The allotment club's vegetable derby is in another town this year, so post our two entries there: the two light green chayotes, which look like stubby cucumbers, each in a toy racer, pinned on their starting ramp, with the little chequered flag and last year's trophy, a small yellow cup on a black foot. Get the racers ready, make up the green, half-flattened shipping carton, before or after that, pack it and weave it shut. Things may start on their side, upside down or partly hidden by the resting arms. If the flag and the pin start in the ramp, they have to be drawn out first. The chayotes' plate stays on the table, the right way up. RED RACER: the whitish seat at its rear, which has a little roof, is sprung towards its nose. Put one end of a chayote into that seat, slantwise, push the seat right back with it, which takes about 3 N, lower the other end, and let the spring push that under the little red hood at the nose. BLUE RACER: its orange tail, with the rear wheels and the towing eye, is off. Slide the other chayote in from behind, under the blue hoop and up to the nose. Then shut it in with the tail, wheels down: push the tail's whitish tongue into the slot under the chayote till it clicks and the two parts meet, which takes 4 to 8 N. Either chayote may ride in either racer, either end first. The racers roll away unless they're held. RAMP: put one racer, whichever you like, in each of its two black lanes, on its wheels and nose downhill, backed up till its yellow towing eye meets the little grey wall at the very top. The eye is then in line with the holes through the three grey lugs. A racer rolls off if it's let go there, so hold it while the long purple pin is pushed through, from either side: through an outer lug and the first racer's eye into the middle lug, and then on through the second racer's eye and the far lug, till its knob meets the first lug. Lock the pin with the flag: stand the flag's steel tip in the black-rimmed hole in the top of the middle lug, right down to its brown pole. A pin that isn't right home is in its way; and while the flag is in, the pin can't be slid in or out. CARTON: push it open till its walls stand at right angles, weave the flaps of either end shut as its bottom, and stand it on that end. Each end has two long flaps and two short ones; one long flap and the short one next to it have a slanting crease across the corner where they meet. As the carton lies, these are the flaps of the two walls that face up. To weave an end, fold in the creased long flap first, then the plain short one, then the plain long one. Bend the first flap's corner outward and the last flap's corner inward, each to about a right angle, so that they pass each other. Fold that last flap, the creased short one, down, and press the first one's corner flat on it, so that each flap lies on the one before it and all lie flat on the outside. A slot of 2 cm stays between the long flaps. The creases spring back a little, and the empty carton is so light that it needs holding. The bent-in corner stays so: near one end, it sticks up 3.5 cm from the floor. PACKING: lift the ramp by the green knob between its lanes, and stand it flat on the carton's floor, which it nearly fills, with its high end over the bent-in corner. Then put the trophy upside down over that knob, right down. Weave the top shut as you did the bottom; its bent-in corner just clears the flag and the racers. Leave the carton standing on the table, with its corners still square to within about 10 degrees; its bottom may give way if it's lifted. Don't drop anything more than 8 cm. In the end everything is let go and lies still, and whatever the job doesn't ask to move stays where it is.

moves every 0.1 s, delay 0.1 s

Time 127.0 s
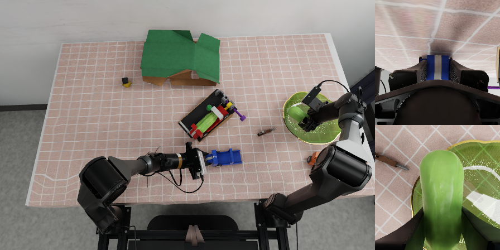C568 R609711333488598517565495576039 L516724297580558517480500598033

R461484486504484502490 L499502499
R460486485504482502490 L499502499
R465488486504485502490 L499502499
R463491485503483502490 L499502499
R460493484503481503490 L499502499
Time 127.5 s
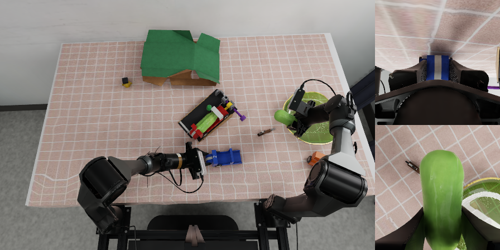C568 R594705328482597518546492588039 L516724297580558517480500598033

R468495486502485503490 L499502499
R466498485501483504490 L499502499
R463500483501481504490 L499502499
R471501486501485504490 L499502499
R470503485499484505490 L499502499
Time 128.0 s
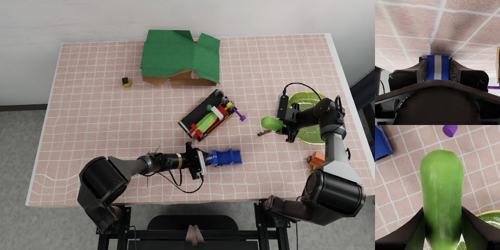C568 R580704323475596515524492597039 L516724297580558517480500598033

R468506484498483505490 L499502499
R474504487499486504490 L499502499
R475506487498486505490 L499502499
R476506487498487505490 L499502499
R476507486497486505490
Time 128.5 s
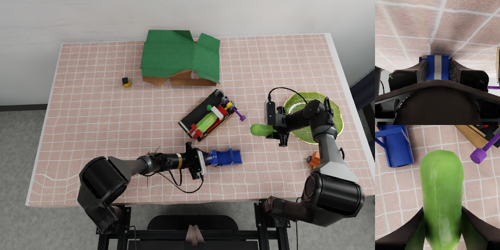C568 R571706319469595507504494600039 L516724297580558517480500598033

R481506489497490504490
R485507490497492504490
R486507490497493504490
R487507490497493504490
R487506491497493503490
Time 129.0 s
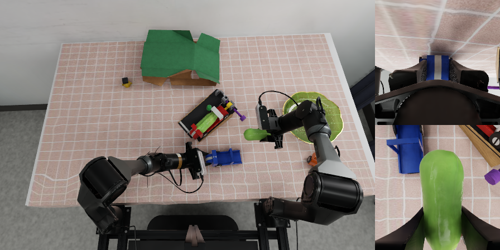C568 R564708317465594501491496600039 L516724297580558517480500598033

R488505491497494503490
R489505491497494503490
R489505491497494503490
R490505492497495503490
R492504493498497503490
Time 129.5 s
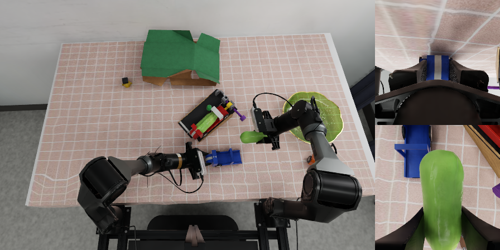C568 R561710315464593496484498599039 L516724297580558517480500598033

R495503494498498503490
R496502495499499503490
R497502495499499503490
R497502495499499503490
R497502495499499503490
R497502495499499503490
R497502495499499503490
R498501496
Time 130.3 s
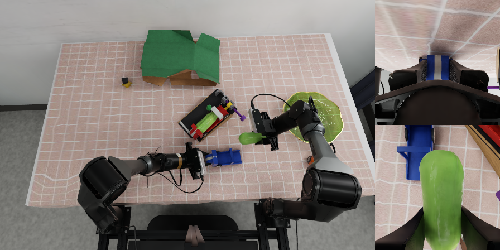C568 R560710314463593495482499598039 L516724297580558517480500598033

R499501498
R499500499
R500500499
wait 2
R503509489501502495490
R505519479502504489490
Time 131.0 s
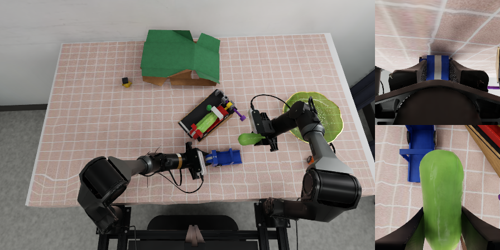C568 R559711313462592494482500598039 L516724297580558517480500598033

R508525474503505484490
R511527476505506482490
R509527485505505486490
R505526494505504491490
R495517501505503495490
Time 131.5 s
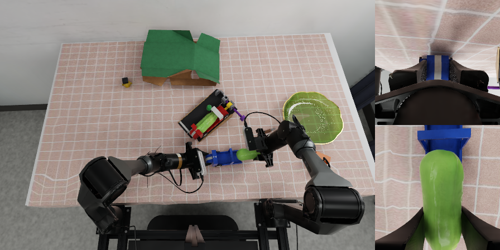C568 R560721301478597494486503599039 L516724297580558517480500598033

R486509503504502497490
R481504503503502498490
R480502502502502499490
R480501501
R479501501
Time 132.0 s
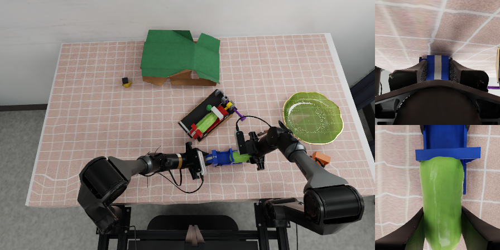C568 R553725300480598497487501599039 L516724297580558517480500598033

R477500500
R476499500
R476498501 L500499502
R476498503 L500499502
R484498504 L500499502
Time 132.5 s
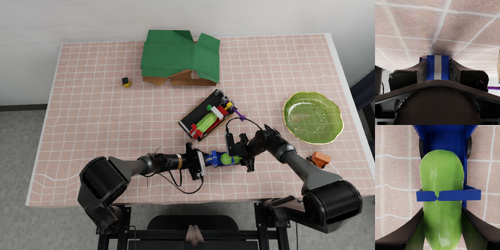C568 R544725299481598497487501599039 L516725296580558516480500598033

R491498505 L500499502
R496498506502501500524 L500499502
R498498507502501500524 L499499502
R499498507502501500519 L499499502
R499498509503501500500 L500499502
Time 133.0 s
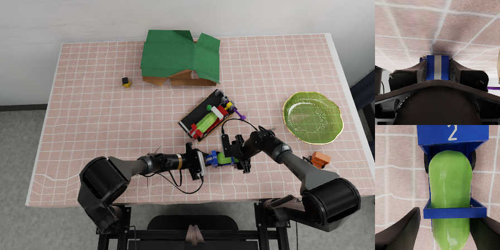C568 R542725297481598495487503599060 L516725296580558516480500598033

R498498509503501500500 L500499502
R498498509503501500500 L499499502
R499498509503502500500 L500499502
R499498510503502500500 L500499502
R499498510503501500500 L499499502
R502483510504502500500 L500499502
R506468511504502500500 L500499502
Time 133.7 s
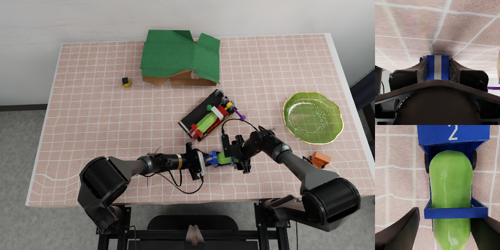C568 R542725297481598495488503599061 L516725296580558516480500598033

R508460513504503501500 L499499502
R516465518504511500500 L500499502
R523473523504518499500 L500499502
R528479527505524499500 L499499502
R530482529505526499500 L500499502
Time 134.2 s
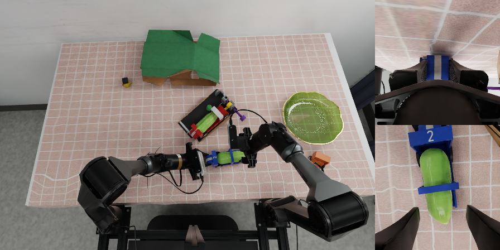C568 R546714302480598499500501600061 L516725296580558516480500598033

R532484527505526499508 L500498502
R533484526505526499508 L499497502
R534484523505526499508 L499496502
R535484522505526499500 L499495503
R536485520505526499506 L500495503
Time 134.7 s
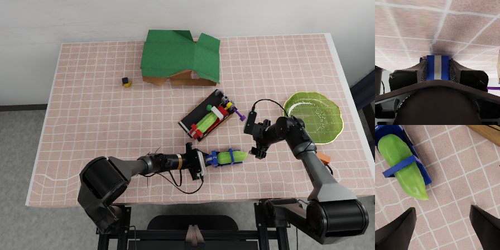C568 R559710310483598508535498594072 L516725296580558516480500598033

R538486518505526498500 L500495502
R539486516504526498500 L500495503
R540486514504527498500 L500495503
R541487511504527498500 L500495503
R541488509504527498500 L500495503
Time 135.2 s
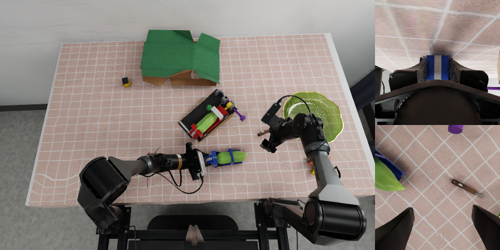C568 R573706314487598515565497576077 L516725296580558516480500598033

R542489506503526498500 L500495503
R542489505503526498500 L500495503
R542490502502526498500 L500496503
R542491500502526498500 L501496503
R542492497501526498500 L501496503
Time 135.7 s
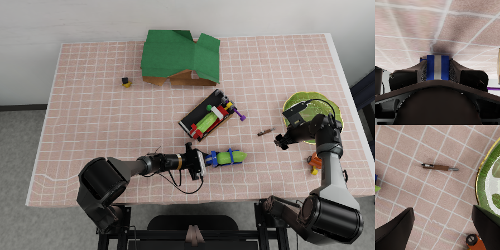C568 R588704314494598519588497548077 L515725296579559516480500598033

R541493496501527499500 L501496503
R541495493500527499500 L501496503
R541497492499527499500 L501496503
R540498489499526499500 L501496503
R540499487499526499500 L501496502
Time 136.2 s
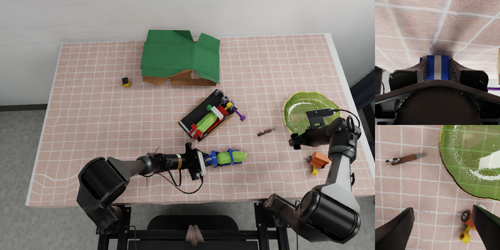C568 R602704309499598517599499514077 L515725296579559516480500598033

R539499485499526499500 L501497502
R538500484498526499500 L501497502
R535500483498524499500 L501497502
R531500484499522499500 L501497502
R527499486499518499500 L501497502
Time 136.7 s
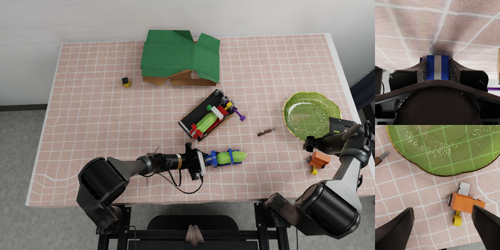C568 R614705302502599514598500480077 L515725296579559516480500598033

R519498492500512498500 L501497502
R517498493500510498500 L501497502
R516498494500509498500 L501498502
R516498493499509498500 L501498502
R515498494499509498500 L501498502
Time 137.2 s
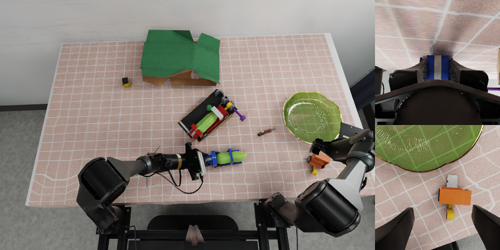C568 R619706298503599512593501465077 L515725296579559516480500598033

R515497494499508498500 L501498502
R515497494500508498500 L501498502
R515497494500508498500 L501498502
R513497496500506498500 L501498502
R511497498500504498500 L501498502
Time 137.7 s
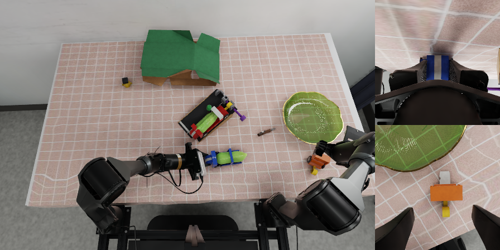C568 R621706295503599511590502456077 L515725296579559516480500598033

R509497500500503497500 L501498502
R508497500500502497500 L501498502
R508497500500502497500 L501498502
R508497500500501497500 L501498502
R508496501500501497500 L501498501
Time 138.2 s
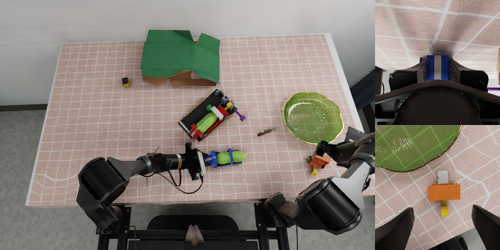C568 R622706294503599510589502454077 L515725296579559516480500598032

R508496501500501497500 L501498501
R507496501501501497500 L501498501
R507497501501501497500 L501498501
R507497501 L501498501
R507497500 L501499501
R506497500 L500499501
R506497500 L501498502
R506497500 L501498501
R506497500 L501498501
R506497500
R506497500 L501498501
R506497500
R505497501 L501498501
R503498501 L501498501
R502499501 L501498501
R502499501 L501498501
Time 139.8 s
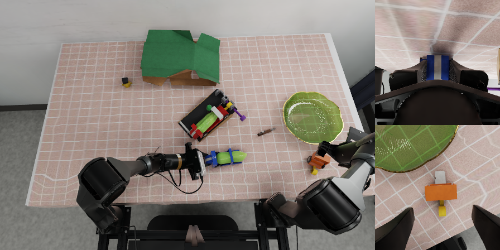C568 R623706294505599510589500454077 L515725296579559516480500598032

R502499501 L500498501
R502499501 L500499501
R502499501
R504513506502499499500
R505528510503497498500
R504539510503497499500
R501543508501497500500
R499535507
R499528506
